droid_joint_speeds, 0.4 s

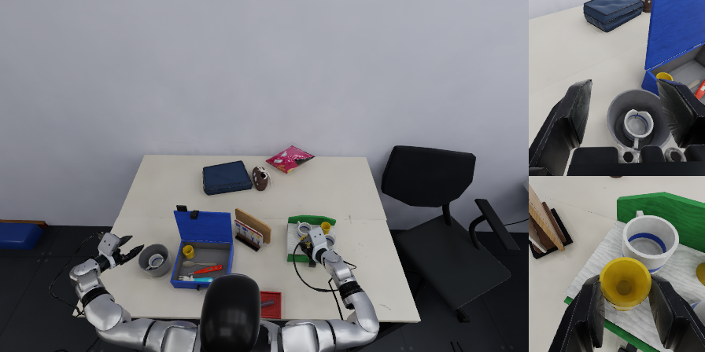R joints -27 -72 17 -5 69 30 11, 345 -217 105, 75 37 -55, 44 -90 -1, 38. L joints -30 86 -19 57 -69 -3 -77, 305 373 181, 78 -50 -37, -54 -84 0, 57. Camera -116 -47 1008, 66 -2 -75, -1 -100 1

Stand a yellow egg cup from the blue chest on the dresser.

[0.00, 0.02, 0.02, 0.02, -0.03, -0.02, 0.01, 0.71, 0.00, 0.00, 0.00, 0.00, 0.00, 0.00, 0.00, 0.32]
